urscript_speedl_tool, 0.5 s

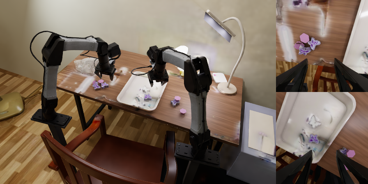R 119 749 923, -3 97 23, 98 -1 20, 59. L -181 770 1006, 1 99 16, 97 3 -25, 68. Camera 872, 1 66 75, 100 -2 0

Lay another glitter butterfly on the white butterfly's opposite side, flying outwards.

speedl(in_tool([-0.017, 0.044, -0.002, 0.04, 0.02, -0.13]), a=5) # right
rq_move(100) # right
speedl(in_tool([-0.006, -0.034, -0.004, -0.03, -0.05, 0.72]), a=5) # left
rq_move(77) # left
